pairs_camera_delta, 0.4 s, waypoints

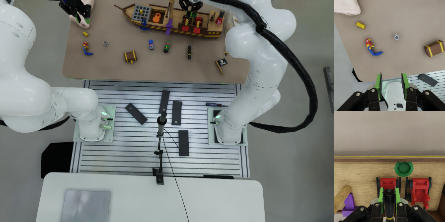R 128 -574 1084, -3 25 97, 98 18 -1, 20. L -397 -434 881, -1 25 97, 98 19 -4, 38. Camera 1003, 1 -25 -97

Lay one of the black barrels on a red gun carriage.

R: position x=-1 y=+3 z=+10 rotation rx=+0.1 ry=+0.0 rz=-0.1 grip=-20 | L: position x=+0 y=+0 z=+0 rotation rx=+0.0 ry=-0.1 rz=+0.0
